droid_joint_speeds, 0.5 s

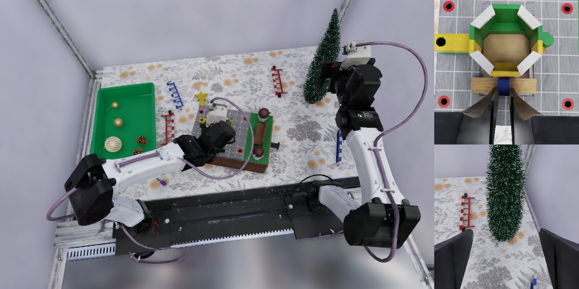R joints -11 55 50 -5 3 -8, 343 -381 300, 96 -23 -16, -21 -97 15, 85. L joints -63 84 56 -21 -34 -32, 242 19 134, 76 -23 -61, -29 -96 0, 13. Camera -167 44 881, 46 -3 -89, -11 -99 -2

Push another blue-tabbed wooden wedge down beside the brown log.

[0.00, 0.00, 0.00, 0.00, 0.00, 0.00, 0.00, -0.01, 0.02, -0.10, 0.12, 0.00, 0.01, 1.00]
